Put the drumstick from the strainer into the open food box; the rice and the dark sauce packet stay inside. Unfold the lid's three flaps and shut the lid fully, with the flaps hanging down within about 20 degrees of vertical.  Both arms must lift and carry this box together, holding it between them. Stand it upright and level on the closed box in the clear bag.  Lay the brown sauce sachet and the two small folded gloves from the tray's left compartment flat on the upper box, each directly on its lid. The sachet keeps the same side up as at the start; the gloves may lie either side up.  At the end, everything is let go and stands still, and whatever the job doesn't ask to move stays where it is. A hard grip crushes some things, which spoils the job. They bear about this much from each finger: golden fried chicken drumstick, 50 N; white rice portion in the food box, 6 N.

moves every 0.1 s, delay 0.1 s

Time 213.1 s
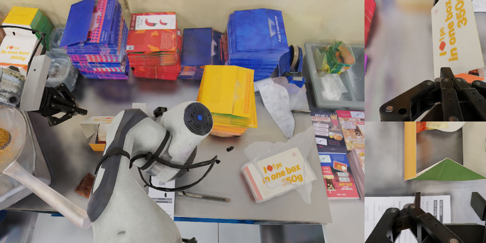C565 R473682320463590524501474597073e502563205 L425659327562578508497512401001e417526241

L513515484502497501500
L510521484503497500500
L508526485504498500500
L506527491504498501500
L504525497504499502500
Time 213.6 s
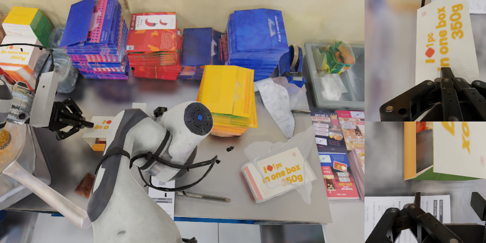C565 R473682320463590524501474597073e502563205 L429665318563577508499511401001e417526239

L502523503503499502500
L501524506503499502500
L500521508502499502500
L499519509502500502500
R499503500493500499500 L485509511502500502500
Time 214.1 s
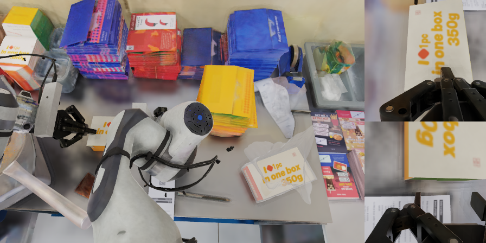C565 R473682320463590524501474597073e502563206 L430669315563577509500512401001e417526241

R498505499487500499500 L471501514503499502500
R497505500485500500500 L468498515503499502500
R495504502482501500500 L465502513501500505514
R493505502479502500500 L469507511498501507514
R492503501483502500500 L480519510495501511540
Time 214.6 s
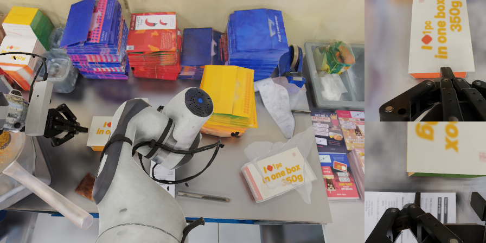C565 R474685319464593510499489599073e502563211 L422669317561579511501513401008e416526241

R492501502490502500500 L488529510493499513529
R493499501495502500500 L493535510493499515527
R493499497497501499500 L498532510494500512513
R493499495 L499530510494501511530
R494499496 L498527510495500510529
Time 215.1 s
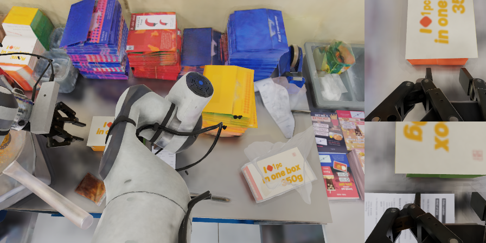C565 R473686320463593501500499600073e502563218 L419674316552585506500507400044e418527244

R495498498 L496525511496500510528
R497498499 L497523511496500510514
L497522510496500509500
L498522510497500509500
L498522510497500508500
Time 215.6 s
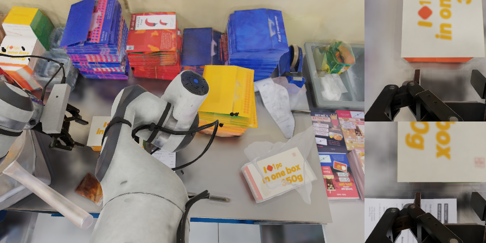C565 R472685319463593499500501600073e502563218 L419679316544590503500503400072e420529248

L498521510497501508500
L497518510497501506500
L497515510498501505500
L496513510499500504500
L497511510500500504500
